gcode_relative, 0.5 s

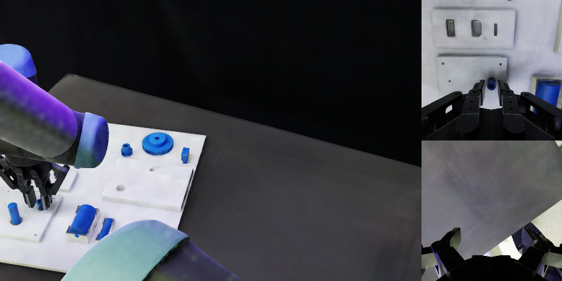R 328 -248 311, -1 1 -100, -67 -75 0, 85. L 371 430 44, -1 0 -100, 16 -99 0, 20. Camera -317 -148 911, 71 26 -66, 34 -94 0

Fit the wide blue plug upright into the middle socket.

T2 G91 G1 X24.5 Y-21.8 Z14.1 A0.0 B0.0 C0.0 S28.2
